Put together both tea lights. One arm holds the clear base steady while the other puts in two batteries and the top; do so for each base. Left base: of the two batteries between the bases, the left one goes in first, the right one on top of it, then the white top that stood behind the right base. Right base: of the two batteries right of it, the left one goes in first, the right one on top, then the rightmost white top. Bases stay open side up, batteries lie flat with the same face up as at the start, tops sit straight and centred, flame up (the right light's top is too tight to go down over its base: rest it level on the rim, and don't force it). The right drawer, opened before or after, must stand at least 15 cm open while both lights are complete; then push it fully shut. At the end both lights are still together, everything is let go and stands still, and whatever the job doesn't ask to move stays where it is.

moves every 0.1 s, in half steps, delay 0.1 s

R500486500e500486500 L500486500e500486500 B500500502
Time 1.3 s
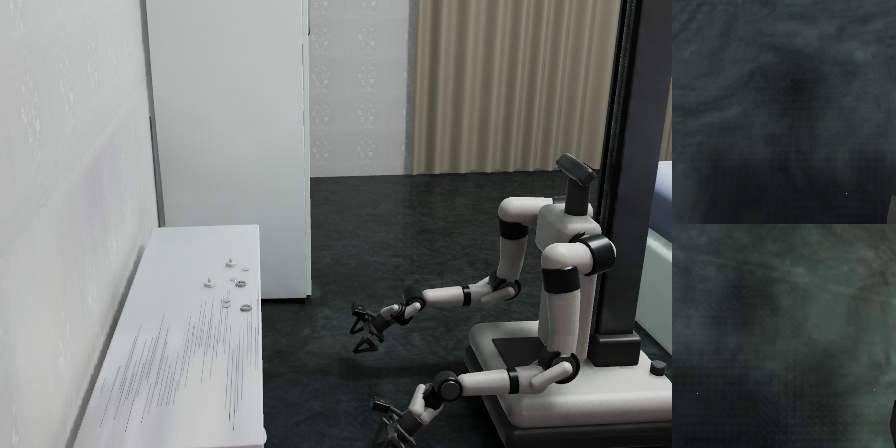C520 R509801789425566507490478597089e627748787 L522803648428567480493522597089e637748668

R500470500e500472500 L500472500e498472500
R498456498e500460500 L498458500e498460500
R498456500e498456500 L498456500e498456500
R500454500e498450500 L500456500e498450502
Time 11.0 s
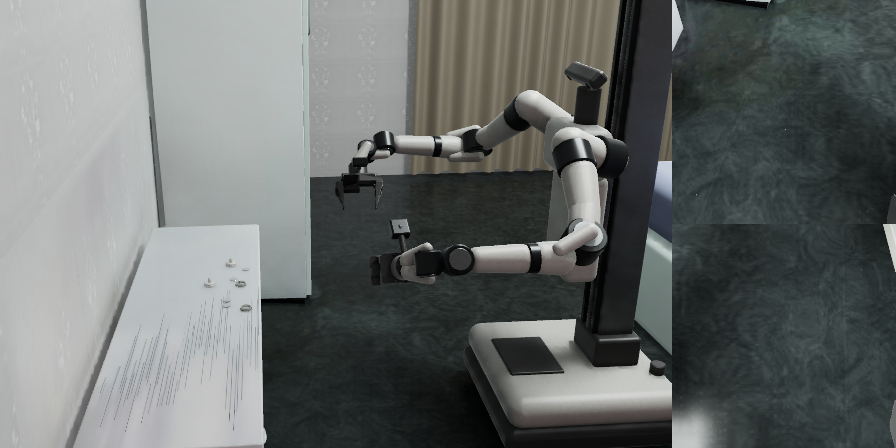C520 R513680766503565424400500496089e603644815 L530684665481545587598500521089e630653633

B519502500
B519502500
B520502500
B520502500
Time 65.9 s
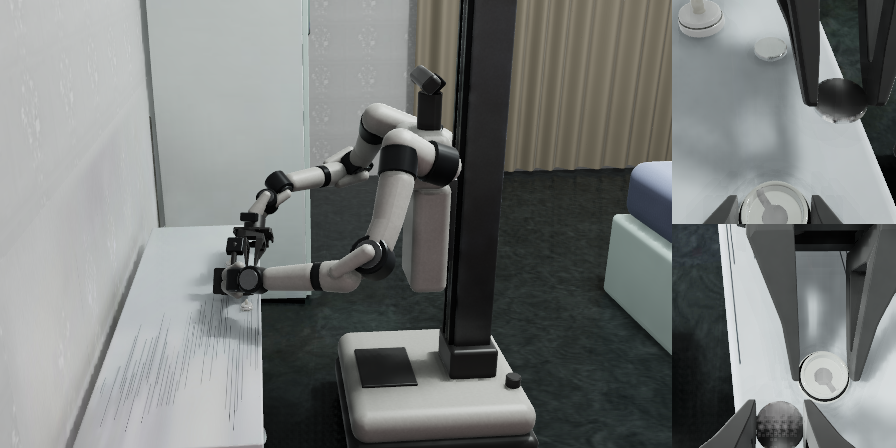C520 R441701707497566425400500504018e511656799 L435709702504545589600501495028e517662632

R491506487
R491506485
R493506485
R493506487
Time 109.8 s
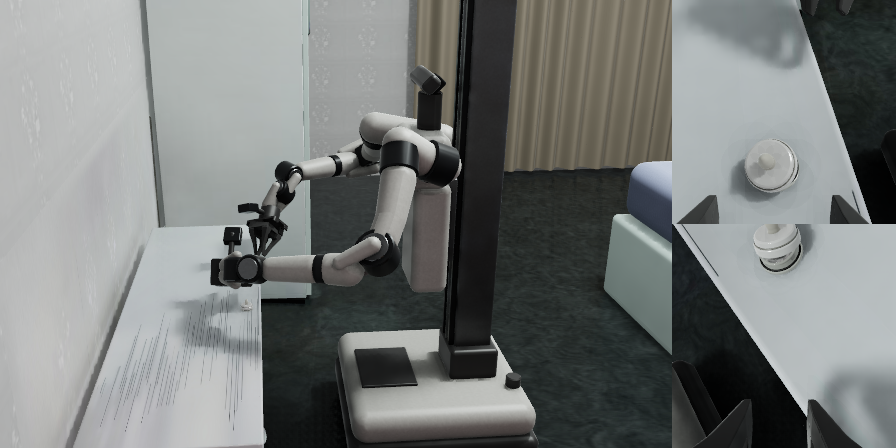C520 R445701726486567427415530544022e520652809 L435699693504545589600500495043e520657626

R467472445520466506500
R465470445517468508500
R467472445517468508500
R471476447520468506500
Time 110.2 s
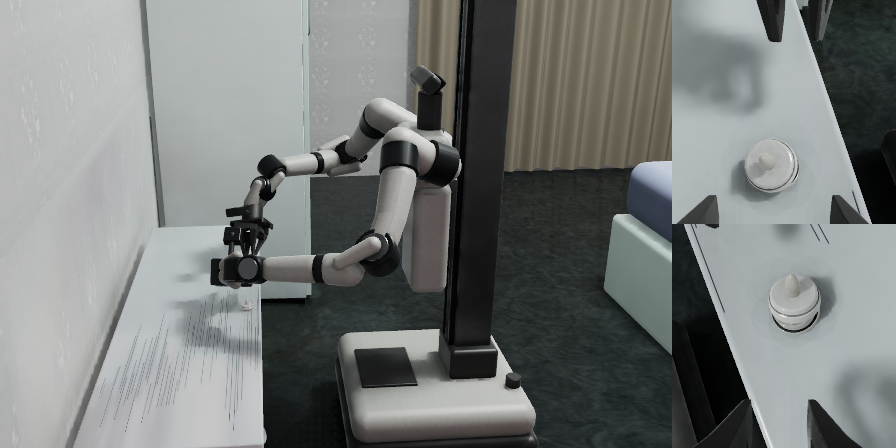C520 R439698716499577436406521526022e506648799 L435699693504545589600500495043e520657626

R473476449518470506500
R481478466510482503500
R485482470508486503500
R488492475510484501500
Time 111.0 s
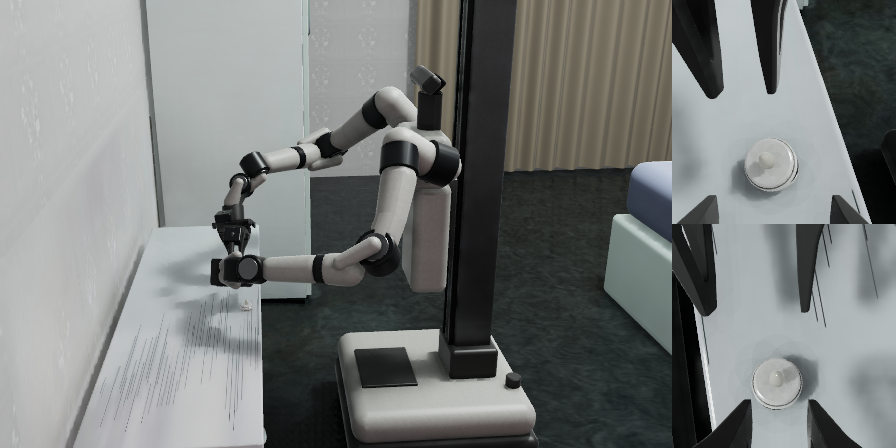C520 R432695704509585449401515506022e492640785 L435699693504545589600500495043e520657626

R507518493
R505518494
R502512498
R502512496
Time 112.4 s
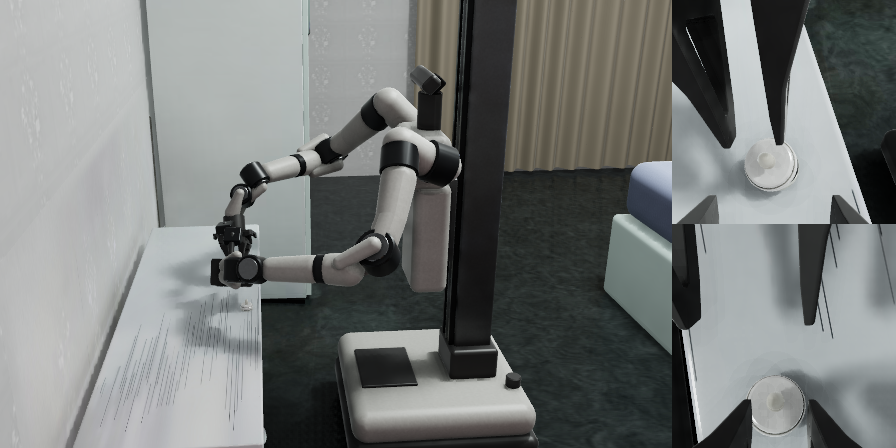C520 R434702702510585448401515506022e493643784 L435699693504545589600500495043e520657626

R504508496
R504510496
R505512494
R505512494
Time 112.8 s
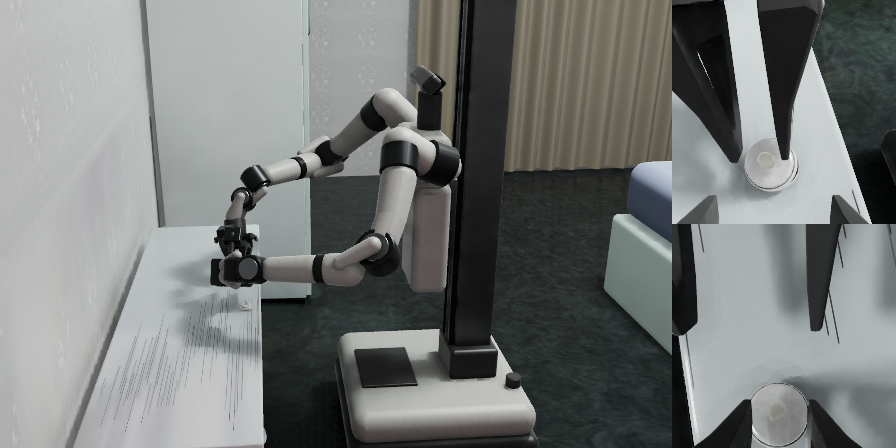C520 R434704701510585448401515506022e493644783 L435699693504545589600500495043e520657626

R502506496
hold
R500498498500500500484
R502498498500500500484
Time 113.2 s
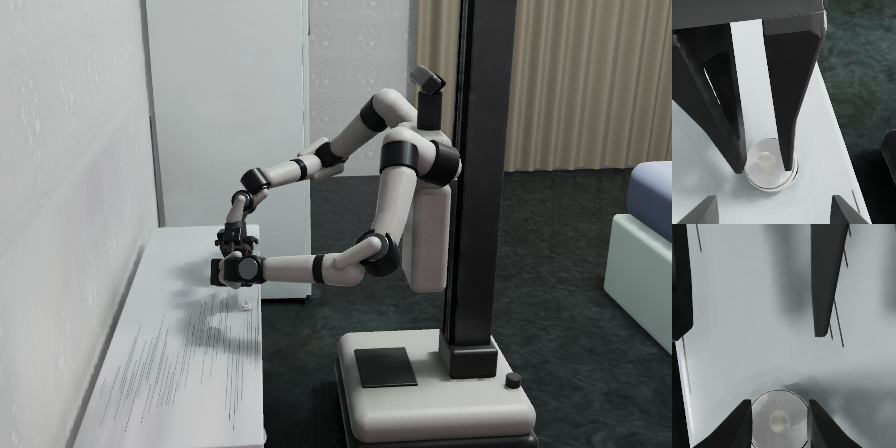C520 R434705700510585448401516506013e493645783 L435699693504545589600500495043e520657626

R500498500500500500493
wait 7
R500494500
R500488498
R500476500
R500468504
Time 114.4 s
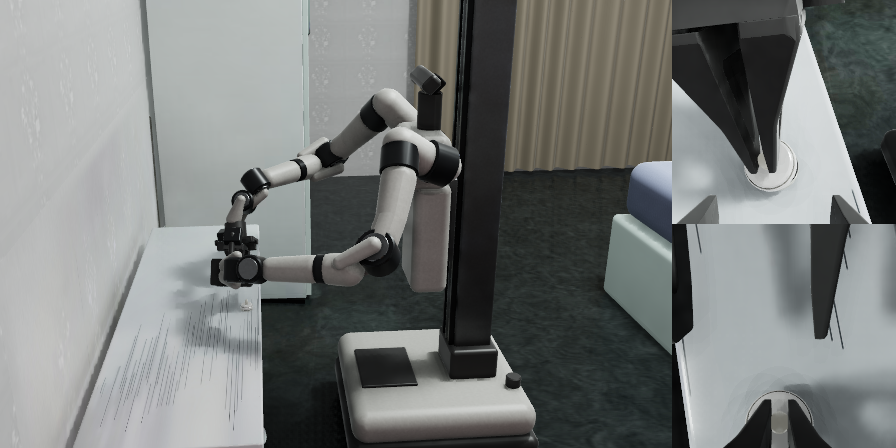C520 R434705701510585449401516507006e493645783 L435699693504545589600500495043e520657626

R499468512489500507500
R500474522481500510500
R500492540479502512500 L497508514500500500495
R508504543481502508500 L494516526500502500495
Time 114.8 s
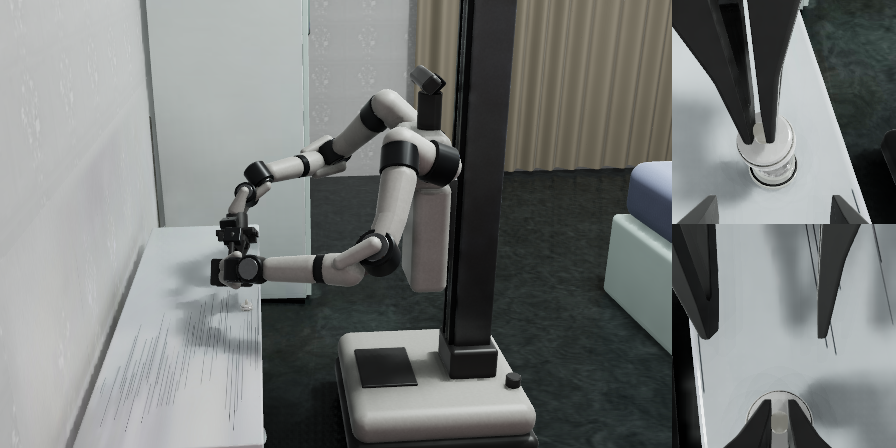C520 R434700702506581441401510504006e496645788 L435699693504545589600500496043e520657626

R509500537483502508500 L491518529
R502494518491502505500 L496512518
R500494516491502505500 L501508512
R501490516489502507500 L503512510
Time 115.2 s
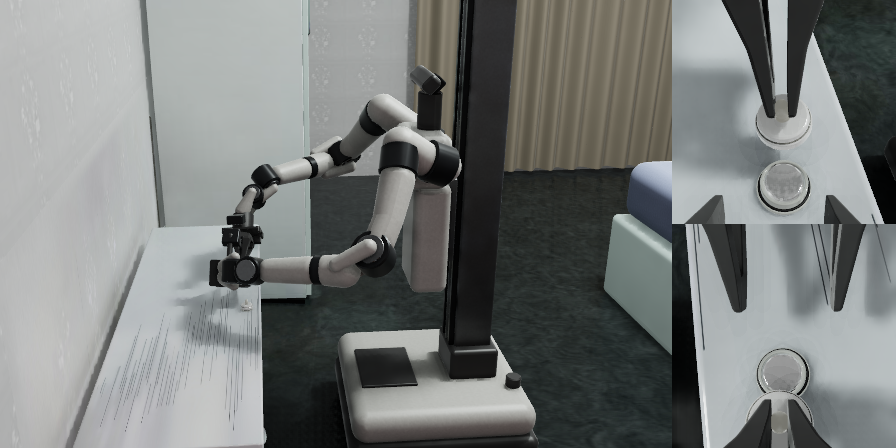C520 R435701708502575434400506504006e502647796 L434702697505544589600499495039e518659629

R502494522489502505500 L505516513
R502498522491502505500 L505516513
R501494512494500503500 L503512508
R501492510494500503500 L503514506
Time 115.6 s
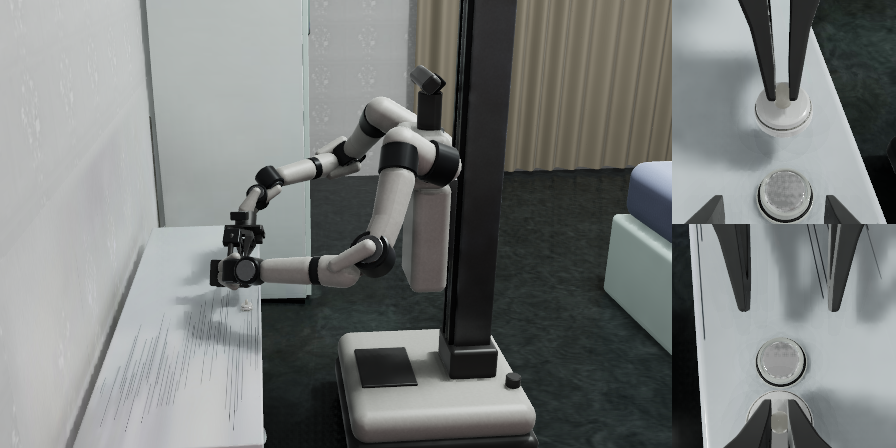C520 R436700711498570429400502504006e506649799 L434703699505545589600500494039e517659630

R501490512491500505500 L505516509
R501492516491502505500 L505516511
R501498512 L505512509
R500496504 L504508504
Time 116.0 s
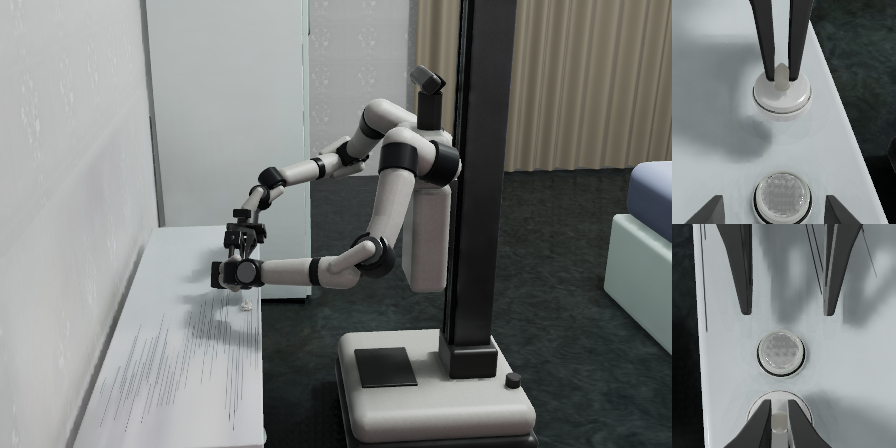C520 R436700713497567426400500505006e508649801 L434704700505545589600500494039e517660631

R498490500 L502506502
R498490500 L502504500
R498490500 L502506500
R496490502 L502504502
R498492502
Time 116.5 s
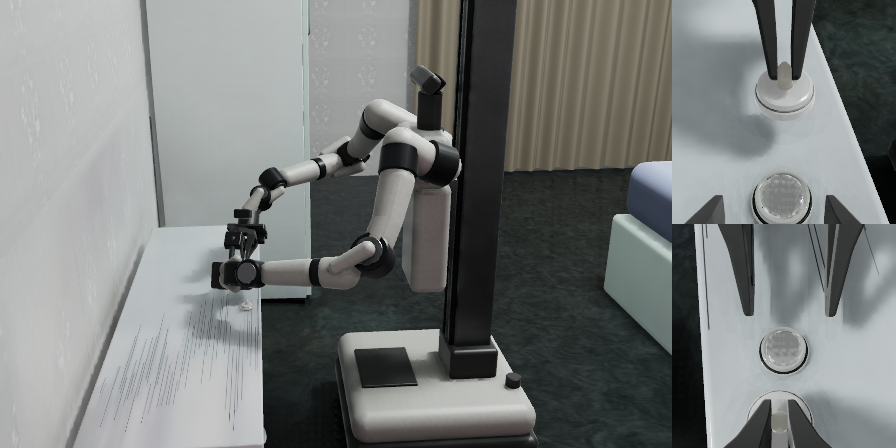C520 R436700713497567426400500505006e509649802 L434705700505545589600500495039e517660631

R500494502
R500496500
hold
hold
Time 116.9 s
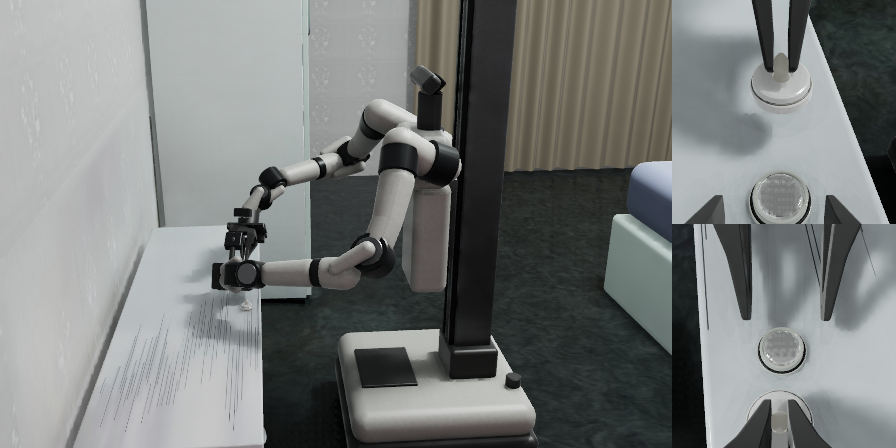C520 R436699713496567426400500505006e509649802 L435705701505545589600500495039e517661631

R509500491 L502504504
R516500483 L503510508
R522502482 L505512511
R513510485 L503510508
R505514488 L501508506
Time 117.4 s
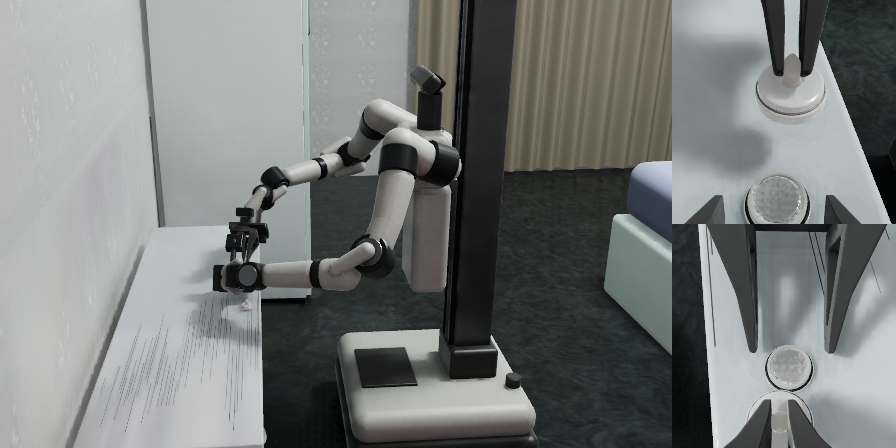C520 R438699711495566425400498505006e509649802 L435707702505545589600500495039e517661632

R499512486 L501506508
R501510490 L501504506
R499510492 L502504504
R497510492 L502504504
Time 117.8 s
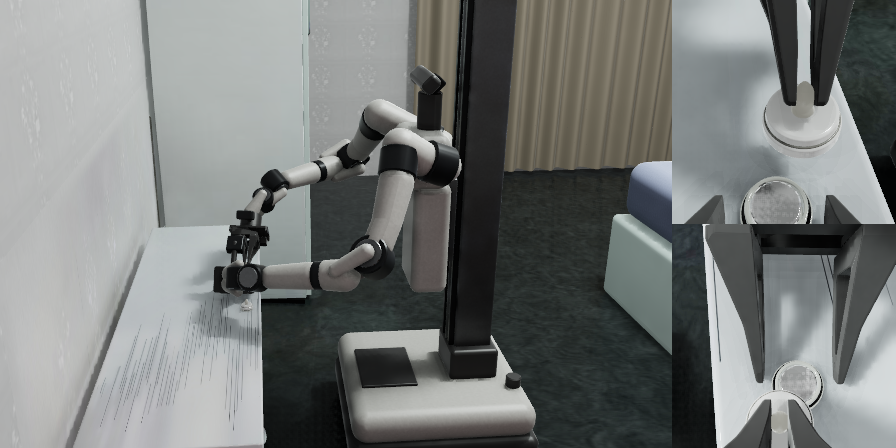C520 R438700708496565425400499504006e509651800 L435709703505545589600500495039e517662633

R499510490 L502504504
R501506494
R500504498
R500504502
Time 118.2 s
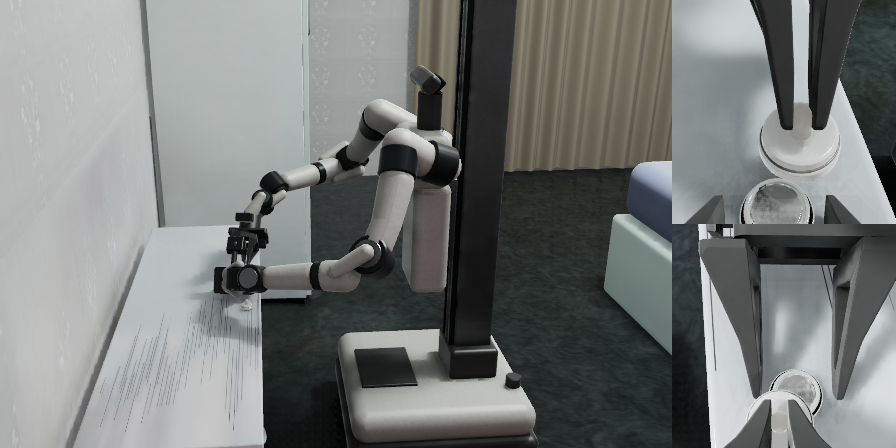C520 R438701707496565424400499504006e508652799 L435709704505545589600500495039e517663633

R500504502
R500504500
hold
hold
hold
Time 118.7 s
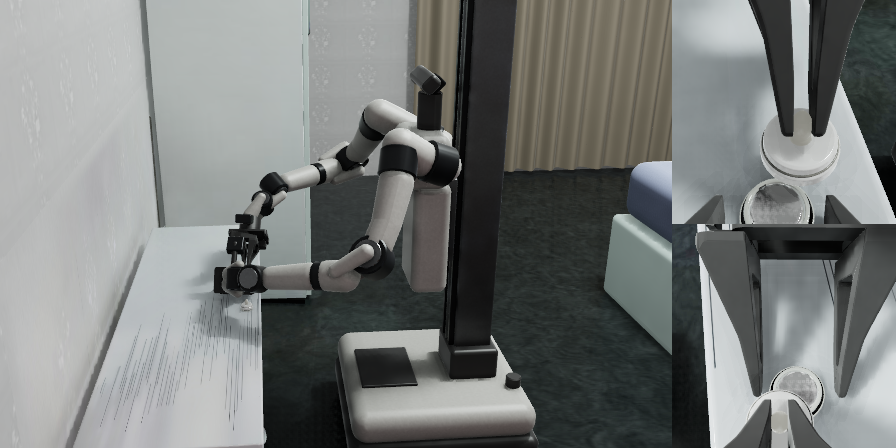C520 R438701707496566425400500505006e508652799 L435709704505545589600500495039e517663633

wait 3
R499504494
R495508487
R496508484
R496504484
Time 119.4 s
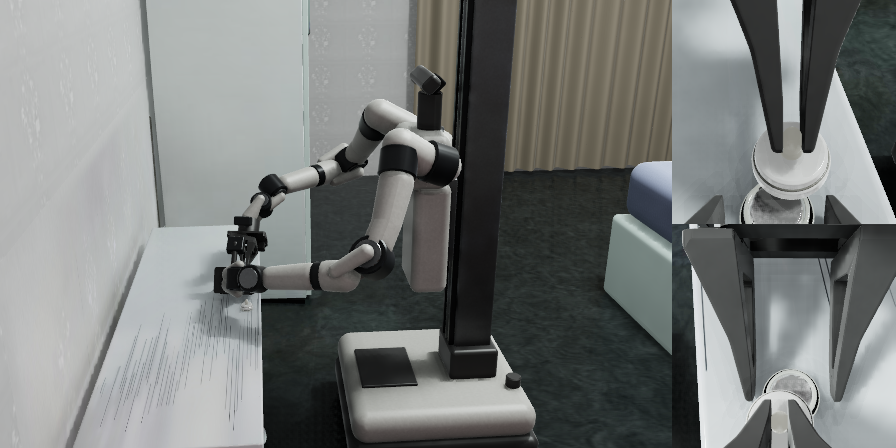C520 R437703705496566425400500505006e507653798 L435709704505545589600500495039e517663633

R495502489
R495502491
R495504489
R497504488
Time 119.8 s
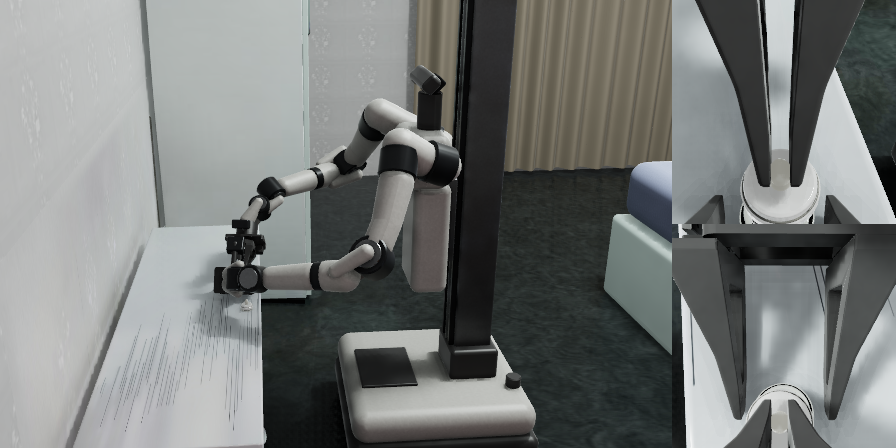C520 R436704704496566425400500505006e506654796 L435709704505545589600500495039e517663633

R499500492
hold
hold
hold
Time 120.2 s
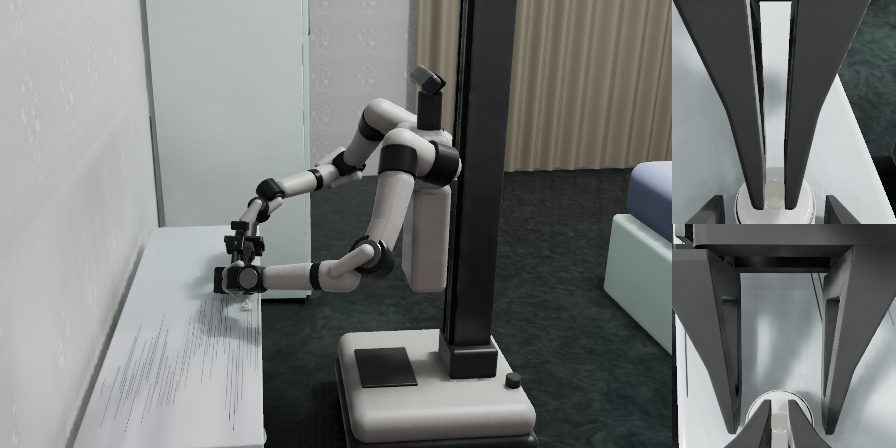C520 R435705702496566425400499505006e506655794 L435709704505545589600500495039e517663633

R500500500
R502502500
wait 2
L502498500500500500485
L502498500500500500485
L500498500500498502492
hold
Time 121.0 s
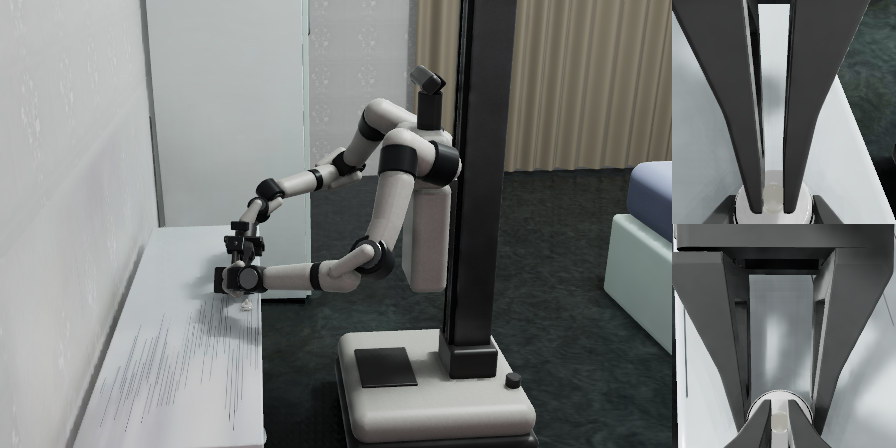C520 R435705702496566425400499505006e505655794 L435709704505545589600500495028e517663633

hold
hold
L500498500500500500506
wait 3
R500498500502498500510
R500498500502498500510
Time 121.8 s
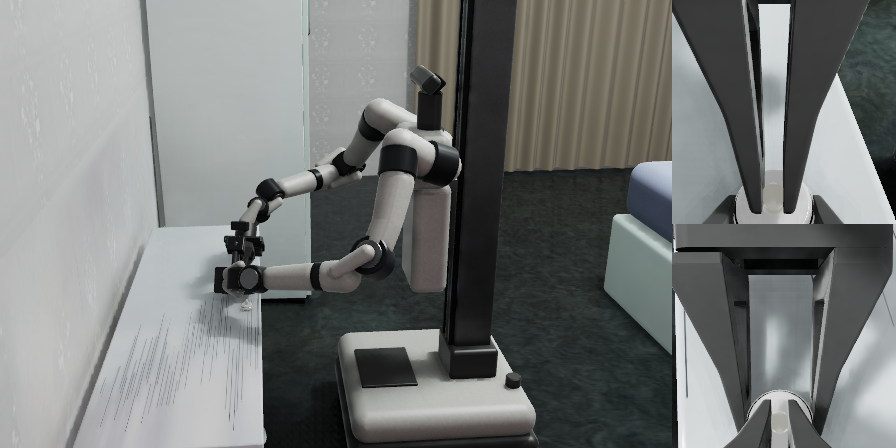C520 R435705702496566425400499505007e505655794 L435709704504545589600501495028e517663633

R498496500500500500507
R498496502
R498496502
R498496502
R498496500
hold
L500498500500500500517
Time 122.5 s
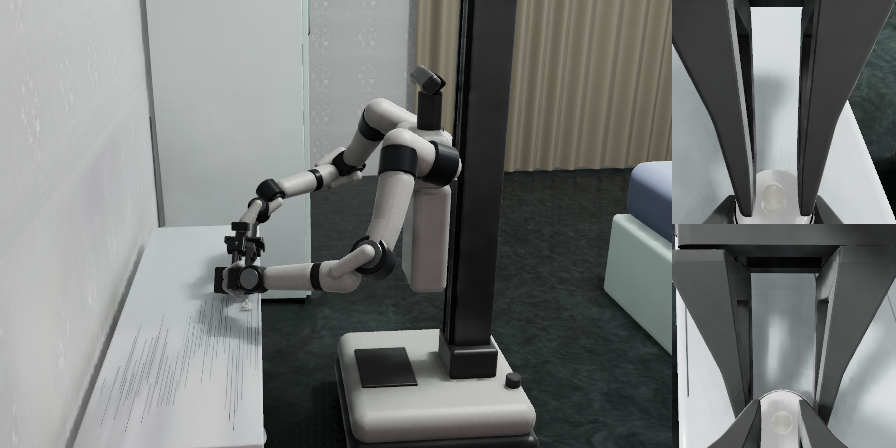C520 R436705702496566425400499504015e505655794 L435709704504545589600501495028e517663633

L500498498498500500517
L502498498498500500512
hold
hold
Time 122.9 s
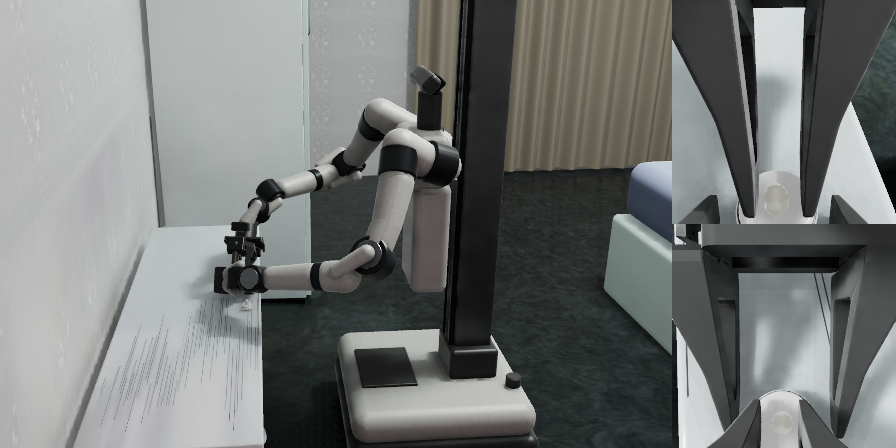C520 R436705702496566425400499504015e505655794 L435709704504545589600501495043e517663633

hold
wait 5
R500488504 L498494496
R499480506 L499492494
R501468514 L498478482
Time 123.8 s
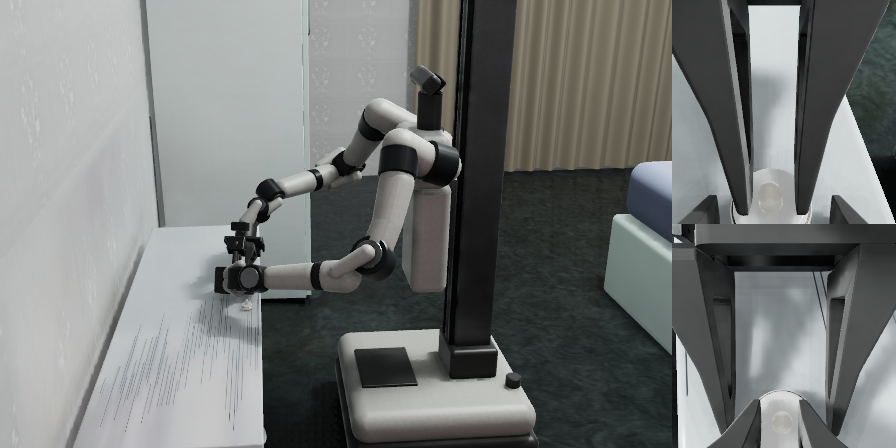C520 R435705702496567426400500505015e505655795 L435709704504545589600501495043e518662632

R502460520 L497464470
R500460526500498502526 L491456467
R500470526500498502526 L486458473
R502480524500500502515 L484454482503500506500
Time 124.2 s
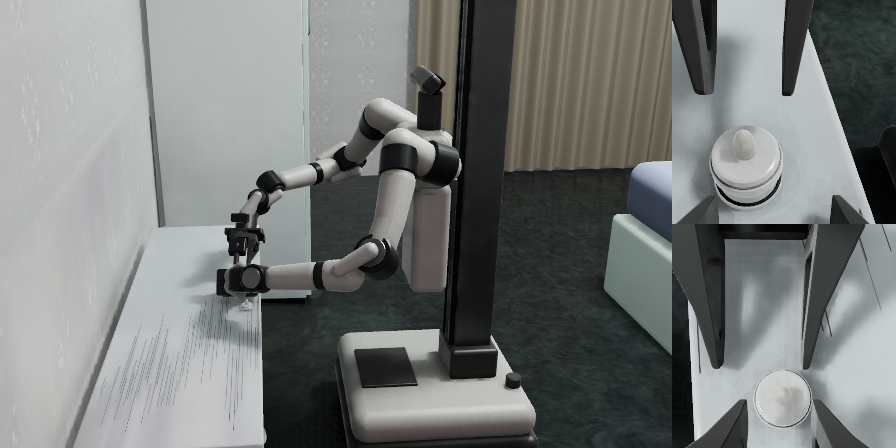C520 R435700707497567426400501505032e506652798 L438709698506547588600497495043e519661629

R502480516 L483454488505500507500
R501482506 L483456490505500507500
R502490500 L483458492503500506500
R504490496 L483456492503500506500
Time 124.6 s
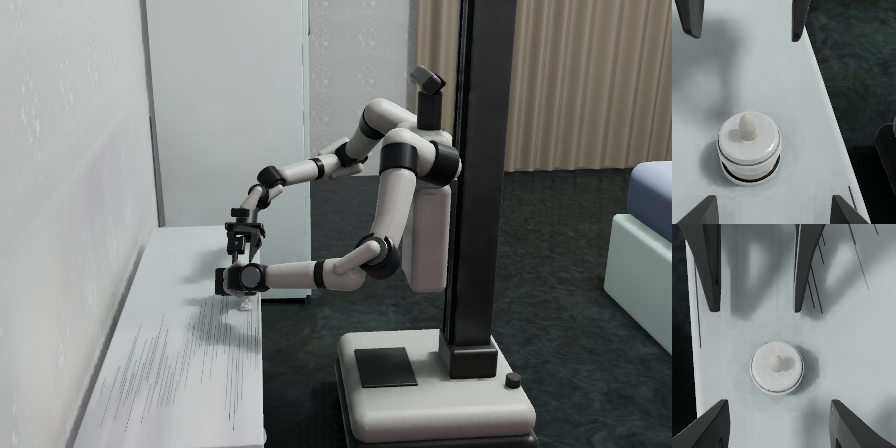C520 R435699711496568426400500506040e507650800 L438707695506546588600497495043e520659628

R505490494 L483454492503500506500
R503490494 L483456490503500506500
R502490496 L484462497503500506500
R502492496 L484466501503500506500
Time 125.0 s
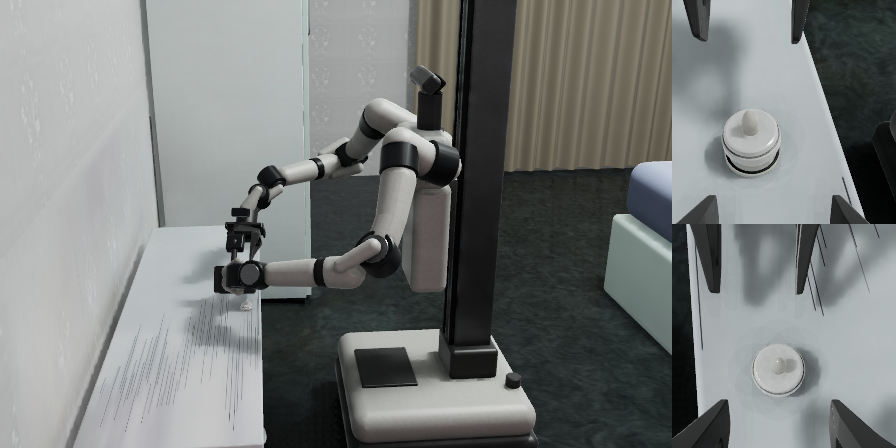C520 R435698710496567426400500506040e507650800 L437704693506547588600497495043e520658626

R502494498 L484468504503500506500
L484468502503500506500
L484468502503498506500
L484470504505498507500
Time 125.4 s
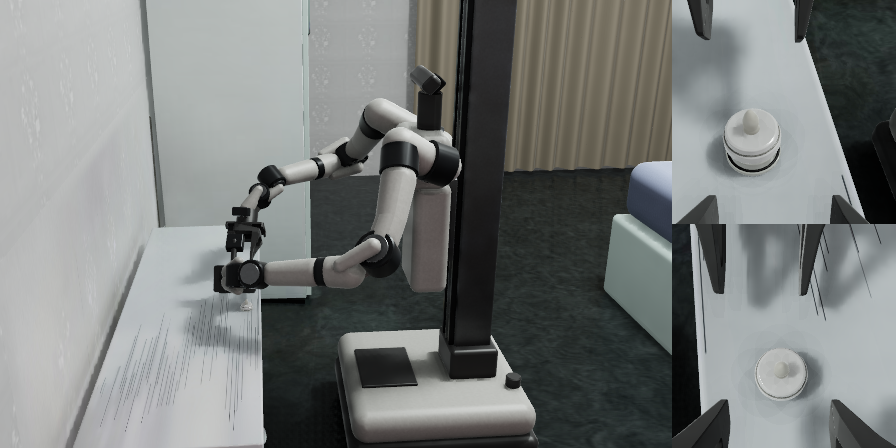C520 R436698710496567426400499505040e507649800 L437704693506547588600497495043e520658626

L488476503503500506500
L492486501
L496492504
L498494502
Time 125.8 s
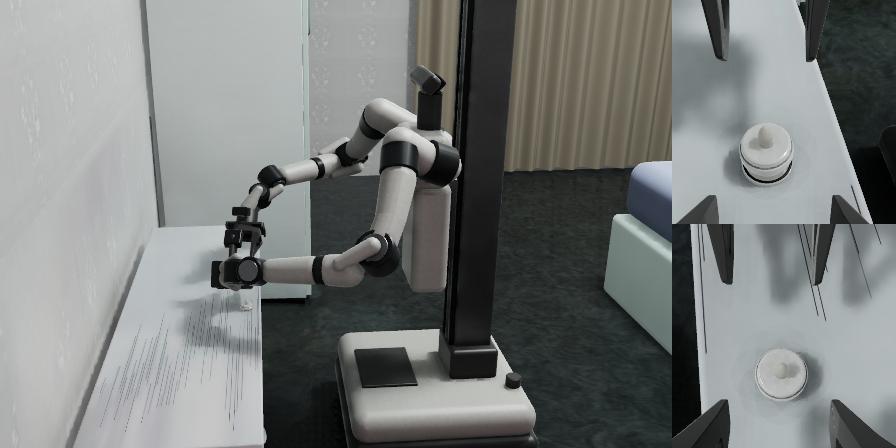C520 R436698710496567426400499505040e507649800 L436701693505546589600499495043e519657626

L500496500
hold
hold
hold
R499510512500500500466
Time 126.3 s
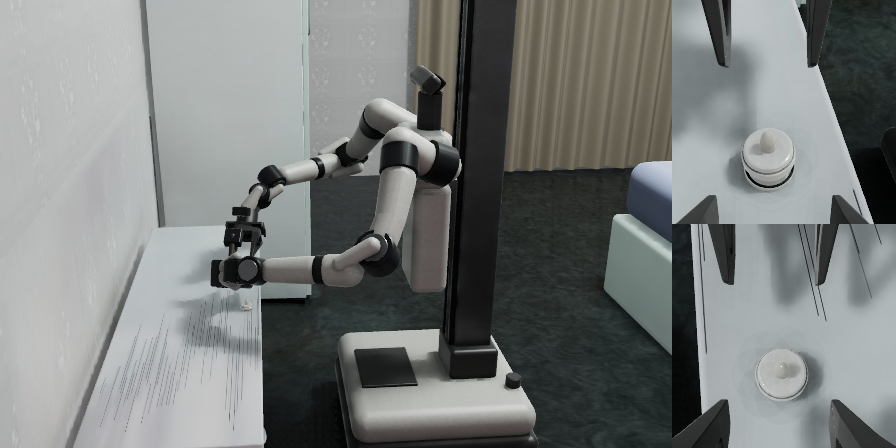C520 R436698710496567426400499505040e508650800 L435701694505545589600500494043e519657626

R498522524500500500466
R497540530502500500479
R497550528
R498540518502500498506
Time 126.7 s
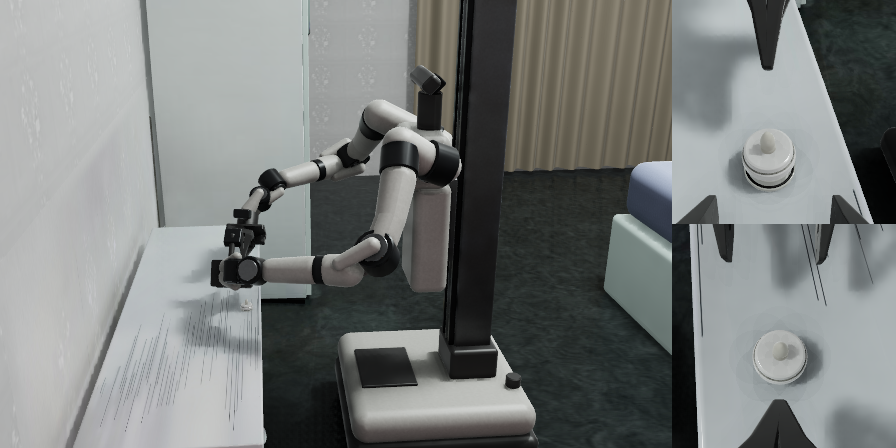C520 R435701713496566425400498504000e509651801 L435700694505545589600500494043e519657626

R499532506
R498524498
R503520494
R503512488
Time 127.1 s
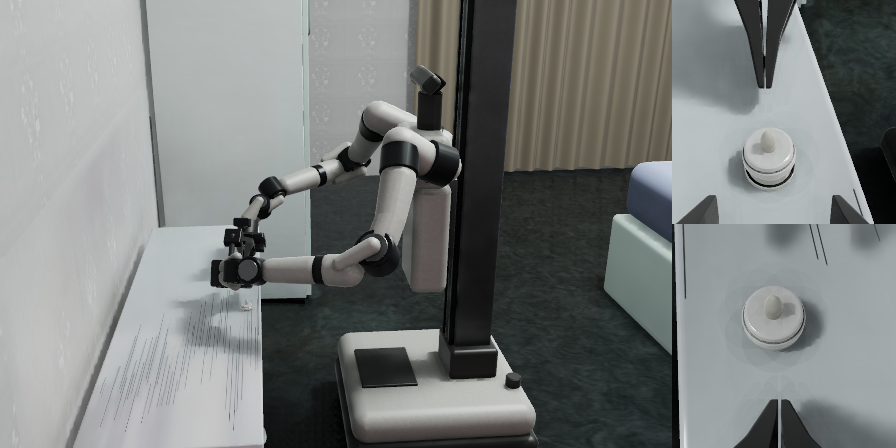C520 R435707714496566425400498504001e510653800 L435701694505545589600500495044e519657626

R501506486
R502506482
R501506488
R501506490
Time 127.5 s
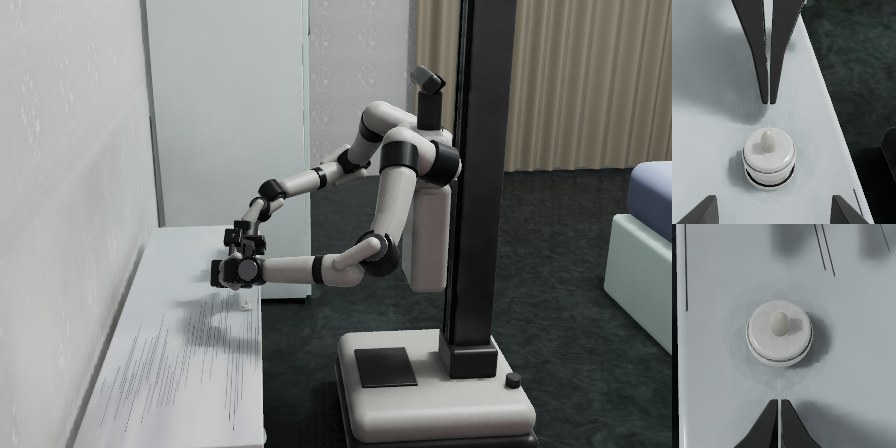C520 R436708712497566425400499503001e509654799 L435701694505545589600500495044e519657626

R499504488
R499504486
R499504492
R496502498
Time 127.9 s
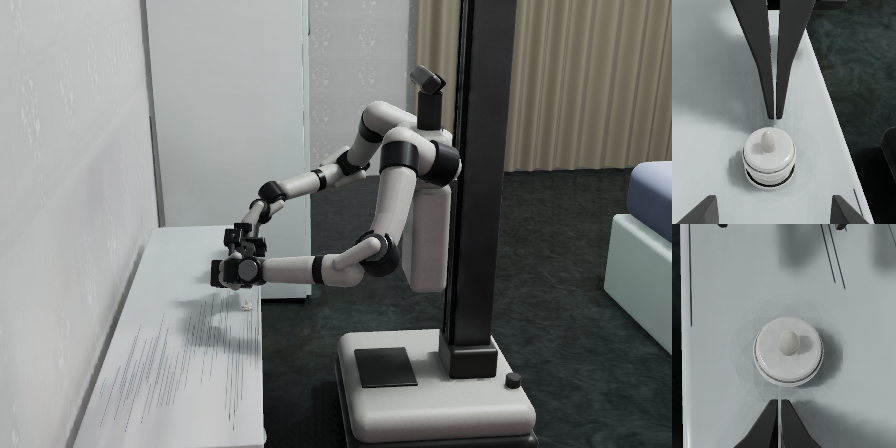C520 R436708710497566425400500503001e509655798 L435701694505545589600500495044e519657626

R496502502
R496502502
R496502500
R496502500
hold
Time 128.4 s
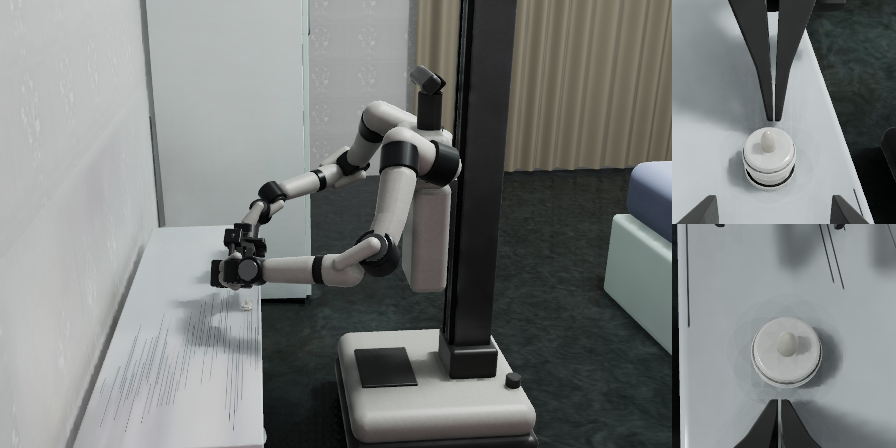C520 R436709710497566425400499504001e509655798 L435701694505545589600500495044e519657626

hold
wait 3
R500498496
R501498494
R501498490
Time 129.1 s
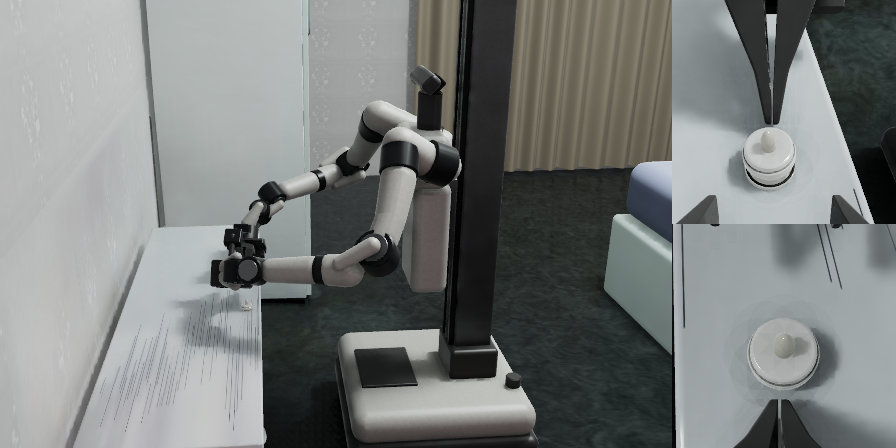C520 R436709709497567425400499504001e508655797 L435701694505545589600500495044e519657626

R499498490
R501496494
R500496498
hold
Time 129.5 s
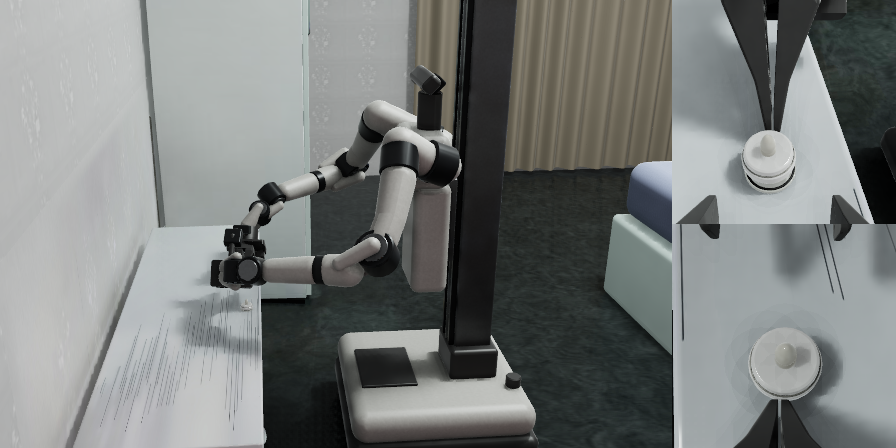C520 R436709708497566425400499504001e508656797 L435701694505545589600500495044e519657626

R500496500
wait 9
R501496506
R501496512
R502486518500500498522
R500470518500500500522
R488448503500500500513
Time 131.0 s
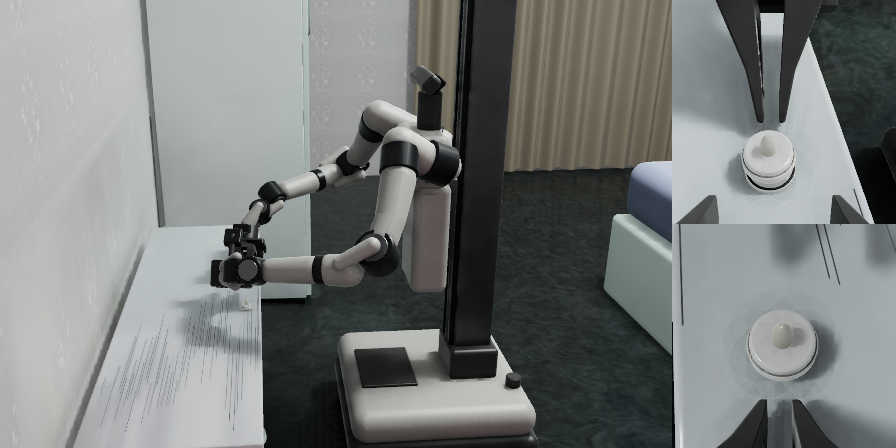C520 R436707710496567426400499505021e508654798 L435701694505545589600500495044e519657626

R477432492
R481444486
R496464482
R509496487
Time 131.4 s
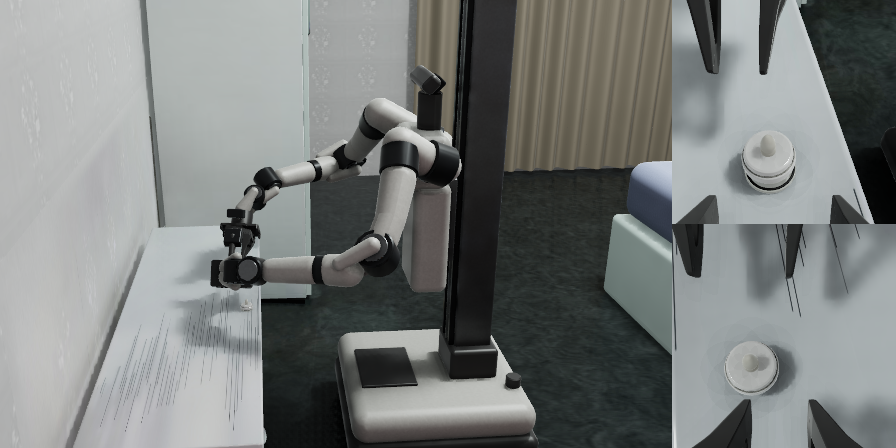C520 R431698710494567426400498505022e506651798 L435701694505545589600500495044e519657626

R511508487
R511512485
R509512487
R507512491
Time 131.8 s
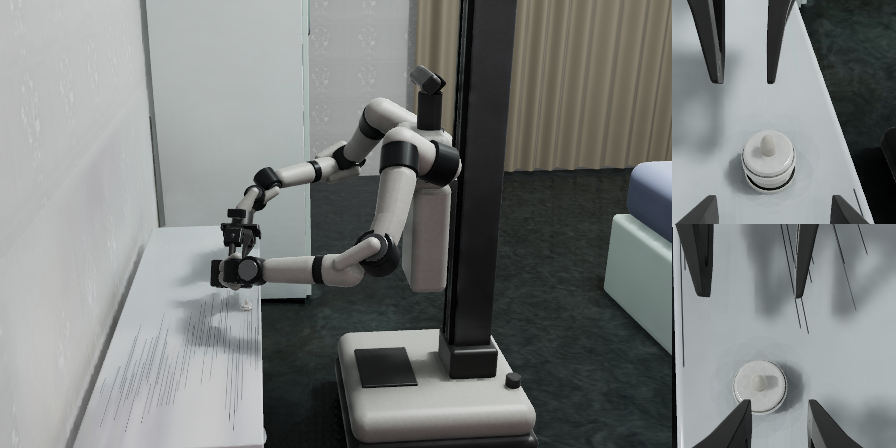C520 R433698707496567426400499504022e506652797 L435701694505545589600500495044e519657626

R507512489
R507510493
R504508496
R502506500
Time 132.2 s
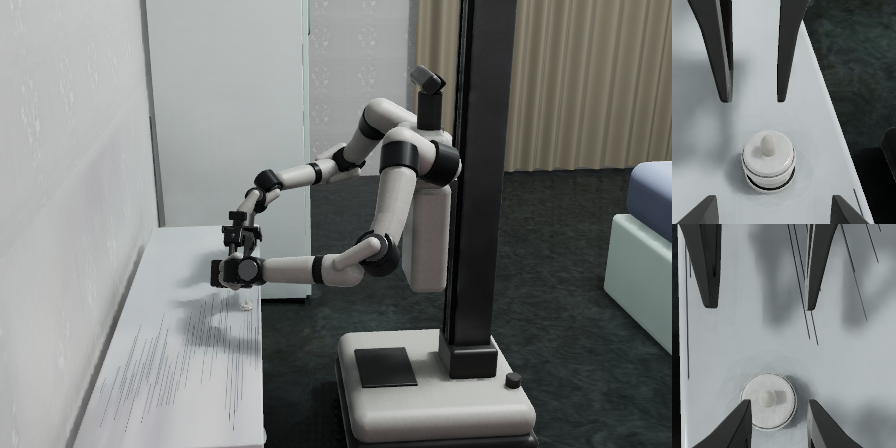C520 R434699706496566425400499504022e505653796 L435701694505545589600500495044e519657626

R502506500
R502506500
R502504500
R502504500
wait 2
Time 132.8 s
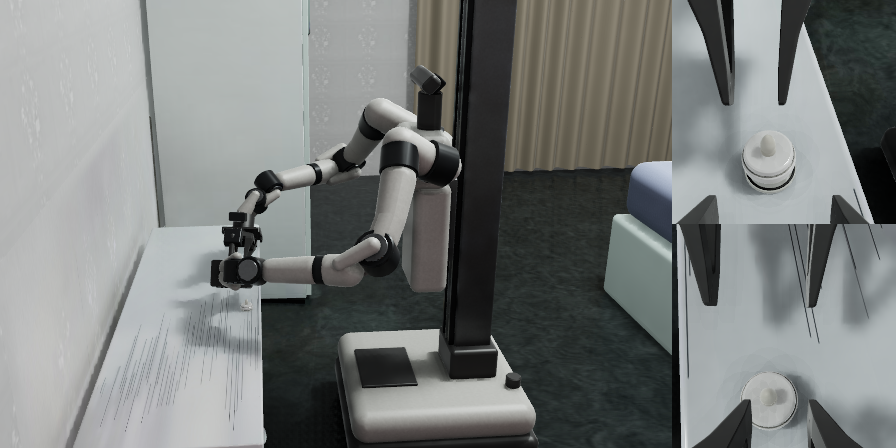C520 R434700706496566425400499504022e506653796 L435701694505545589600500495044e519657626

hold
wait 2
R501504494
R503510490
R505512488
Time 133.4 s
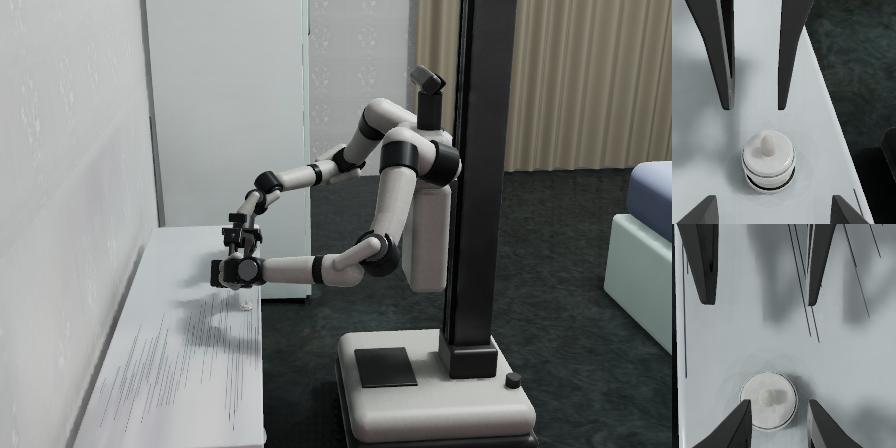C520 R434701705496567426400499504022e505653796 L435701694505545589600500495044e519657626

R505510488
R501504492
R503504492
R503506492
